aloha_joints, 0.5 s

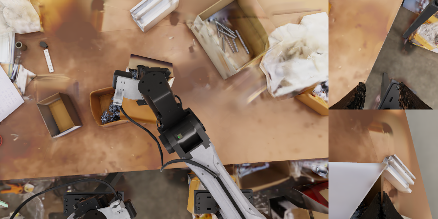R joints 34 101 88 -25 3 -53, 431 46 230, 69 38 -62, 72 -24 65, 2. L joints -48 40 60 -83 7 13, 79 114 209, 21 -41 -89, -89 -45 0, 36. Camera 298 2 857, 4 -3 -100, -1 -100 3
[-0.841, 0.702, 1.045, -1.441, 0.127, 0.235, 0.38, 0.588, 1.756, 1.533, -0.443, 0.057, -0.931, 0.02]

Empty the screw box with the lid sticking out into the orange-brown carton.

[-0.841, 0.702, 1.046, -1.441, 0.127, 0.235, 0.39, 0.652, 1.814, 1.552, -0.255, 0.105, -1.038, 0.00]
